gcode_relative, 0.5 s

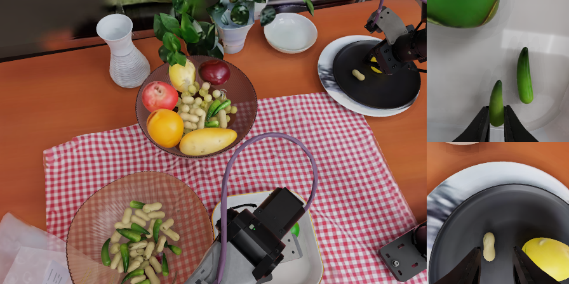R 399 -546 85, 54 3 -84, 18 -98 9, 26. L 143 -54 39, -2 -6 -100, -98 21 1, 11. Camera 117 25 698, 38 -19 -91, -45 -89 0

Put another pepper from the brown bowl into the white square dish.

T1 G91 G1 X0.0 Y0.0 Z0.0 A0.0 B0.0 C0.0 S25.1
T2 G91 G1 X0.1 Y1.8 Z-7.2 A0.7 B-0.1 C0.0 S25.0
